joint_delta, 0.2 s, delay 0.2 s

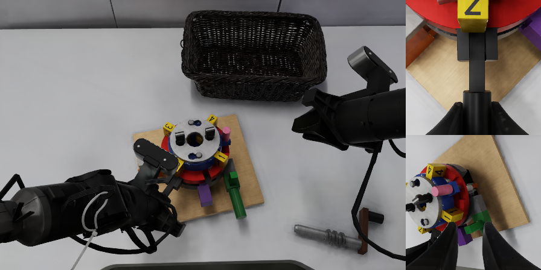R joints 15 74 -55 32 50 17, 282 -150 208, 34 52 -79, -19 -78 -59, 19. L joints -52 87 -40 18 27 -31, 210 78 73, 32 -22 -92, -54 -84 1, 17. Camera -9 9 698, 50 -1 -87, -1 -100 1

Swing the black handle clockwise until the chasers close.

R500500500500500500501 L556485512421485679483
